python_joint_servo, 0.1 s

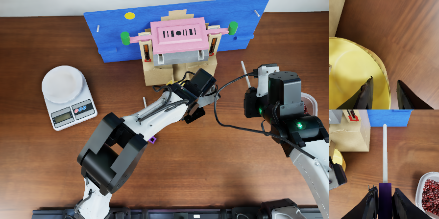R joints 8 67 52 -33 2 3, 334 -202 191, 67 7 -74, 10 -99 0, 13. L joints -42 117 81 -34 -6 23, 355 -38 42, 32 -14 -94, -84 -50 -21, 30. Camera 29 38 895, 35 1 -94, -1 -100 -1
right.servo_j([0.145, 1.176, 0.904, -0.572, 0.036, 0.054])
right.gripper.move(0.013)
left.servo_j([-0.729, 2.045, 1.416, -0.596, -0.109, 0.394])
left.gripper.move(0.030)

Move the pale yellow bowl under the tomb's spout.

right.gripper.move(0.000)
left.servo_j([-0.740, 2.002, 1.463, -0.681, -0.120, 0.384])
